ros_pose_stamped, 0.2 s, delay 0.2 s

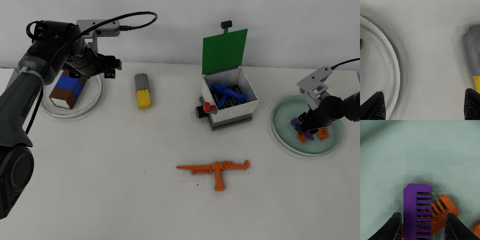R 486 -276 24, 18 12 -98, 63 -78 2, 36. L 544 271 117, 38 -4 -92, 3 -100 5, 63. Camera 89 31 688, 50 4 -86, 7 -100 0
right_pose: {position: {x: 0.4865, y: -0.2759, z: 0.0244}, orientation: {x: -0.937, y: -0.331, z: -0.106, w: 0.028}}
right_gripper: {position: 0.0359}
left_pose: {position: {x: 0.5436, y: 0.2705, z: 0.1173}, orientation: {x: 0.980, y: 0.021, z: 0.196, w: 0.023}}
left_gripper: {position: 0.0630}

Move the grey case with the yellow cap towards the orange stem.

right_pose: {position: {x: 0.4835, y: -0.2731, z: 0.0217}, orientation: {x: -0.936, y: -0.335, z: -0.102, w: 0.036}}
right_gripper: {position: 0.0363}
left_pose: {position: {x: 0.5469, y: 0.2104, z: 0.1031}, orientation: {x: 0.976, y: 0.081, z: 0.199, w: 0.023}}
left_gripper: {position: 0.0629}
